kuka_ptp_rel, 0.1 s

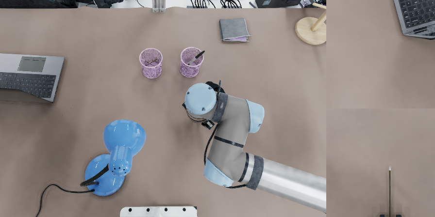R joints 27 -55 92 -91 97 115, 434 -156 15, 14 -14 -98, -71 -70 0, 19. L joints -87 -79 -106 -89 -131 14, 415 809 227, 0 9 -100, -33 -94 -8, 87. Camera 188 -15 796, 34 -1 -94, -1 -100 1

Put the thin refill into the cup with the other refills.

R: PTP_REL {A1 -0.04, A2 0.18, A3 -0.13, A4 -0.28, A5 -0.10, A6 -0.07}
R: GRIP(0.0)
L: GRIP(87.6)
